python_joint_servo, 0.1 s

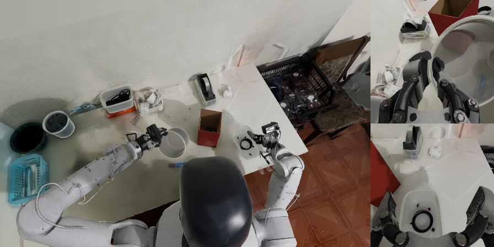R joints -87 -76 122 -127 -50 -28 60, 455 -352 188, 93 24 -28, 26 -97 1, 120. L joints 115 29 -109 -123 16 -5 14, 439 120 267, 53 -78 -32, -83 -42 -36, 2. Camera 42 48 1188, 42 -3 -91, -9 -100 -1
right.servo_j([-1.516, -1.329, 2.127, -2.216, -0.866, -0.480, 1.043])
right.gripper.move(0.120)
left.servo_j([2.007, 0.507, -1.894, -2.155, 0.282, -0.093, 0.251])
left.gripper.move(0.002)

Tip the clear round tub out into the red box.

left.servo_j([1.923, 0.474, -1.790, -2.112, 0.212, -0.286, 0.076])
left.gripper.move(0.000)
